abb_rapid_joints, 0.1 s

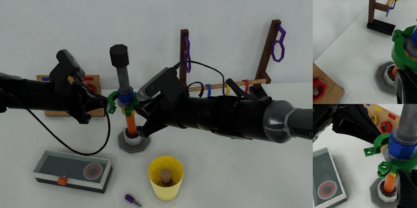R joints 38 116 -73 -49 -17 41, 413 77 160, 57 69 -44, 77 -64 1, 10. L joints 5 109 -70 -71 52 107, 443 172 153, 43 -69 -59, -85 -53 0, 0. Camera 10 33 579, 70 2 -71, -1 -100 -4
T_ROB_R: MoveAbsJ [38.1,115.9,-72.6,-49.3,-16.8,40.7], vmax, fine, tool0;
T_ROB_R: g_MoveTo 9.8;
T_ROB_L: MoveAbsJ [4.8,109.4,-70.5,-70.7,52.4,107.2], vmax, fine, tool0;
T_ROB_L: g_MoveTo 0.0;

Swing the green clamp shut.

T_ROB_R: g_MoveTo 0.0;
T_ROB_L: MoveAbsJ [2.7,107.2,-67.5,-71.8,50.9,107.8], vmax, fine, tool0;
